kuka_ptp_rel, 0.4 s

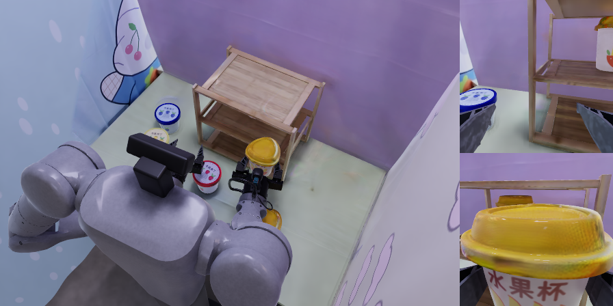R joints -123 -78 70 -125 0 6 -11, 389 -74 209, 97 20 -11, 20 -98 0, 74. L joints 110 -56 -48 -114 -15 -12 59, 372 168 146, 98 19 -10, 19 -98 2, 82. Camera -184 -242 1107, 51 24 -83, 43 -90 0

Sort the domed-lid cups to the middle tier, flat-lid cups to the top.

R: PTP_REL {A1 -0.03, A2 -0.02, A3 0.08, A4 -0.07, A5 0.01, A6 0.03, A7 0.07}
R: GRIP(67.7)
L: PTP_REL {A1 4.67, A2 1.37, A3 -1.80, A4 3.43, A5 0.27, A6 -7.19, A7 2.49}
L: GRIP(82.6)
